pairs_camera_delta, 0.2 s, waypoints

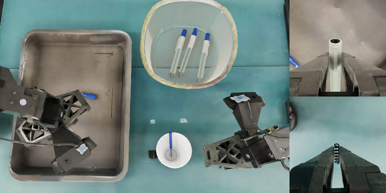R 181 145 740, -24 29 93, 96 -4 26, 5. L -190 67 737, 0 26 97, -81 56 -15, 14. Camera 812, 0 -26 -97

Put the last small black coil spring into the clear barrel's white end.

R: position x=+0 y=+0 z=+0 rotation rx=+0.1 ry=+0.4 rz=+0.6 grip=-5 | L: position x=+2 y=+1 z=+1 rotation rx=+0.1 ry=-8.2 rz=-29.9 grip=-14
